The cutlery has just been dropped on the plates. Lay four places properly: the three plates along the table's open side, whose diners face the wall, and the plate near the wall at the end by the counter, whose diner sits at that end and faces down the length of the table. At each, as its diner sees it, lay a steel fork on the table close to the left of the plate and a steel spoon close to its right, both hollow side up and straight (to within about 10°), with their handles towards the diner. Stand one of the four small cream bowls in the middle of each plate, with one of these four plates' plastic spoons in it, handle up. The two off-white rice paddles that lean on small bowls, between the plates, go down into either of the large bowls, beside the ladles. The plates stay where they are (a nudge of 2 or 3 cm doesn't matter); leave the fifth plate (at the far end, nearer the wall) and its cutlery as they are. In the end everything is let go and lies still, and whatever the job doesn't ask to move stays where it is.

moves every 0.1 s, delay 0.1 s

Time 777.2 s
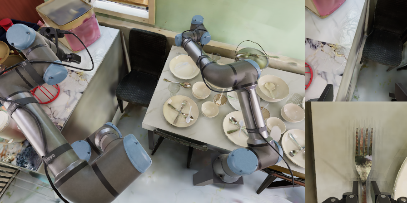C561 R574761502503600499469500405021 L400662393502587549600500497087

hold
R500495500
R500490500
R500478500500499500500
R500469500500498500500
R497459497500488500500
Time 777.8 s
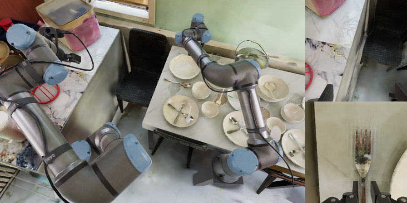C561 R574755502503600499470500405021 L400662393502587549600500497087

R494455493500480501500
R485457481500471501500
R477462471500469501500
R465476454500467501500
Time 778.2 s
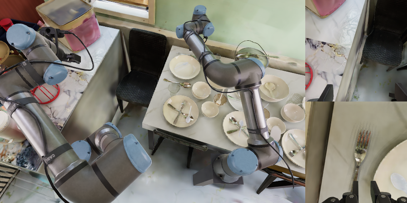C561 R570740496502600500500500400021 L400662393502587549600500497087

R459485446500467501500
R456494441500468501500
R457494444500469501500
R464497454500475501500
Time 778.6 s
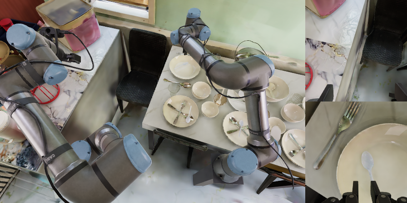C561 R555736477501600500539500408021 L400662393502587549600500497087

R470497462499479501500
R482498477500487500500
R488499484500491500500
R495500494500497500500
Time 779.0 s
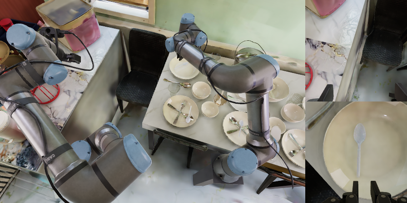C561 R547735467500600500556500417021 L400662393502587549600500497087

R497500497
hold
hold
hold
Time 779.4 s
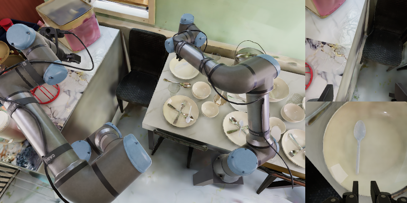C561 R546735466500600500557500418021 L400662393502587549600500497087

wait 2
R500506501
R501510503500501500500
R501524507500504500500
R503535510500506500500
R504547509500506500500
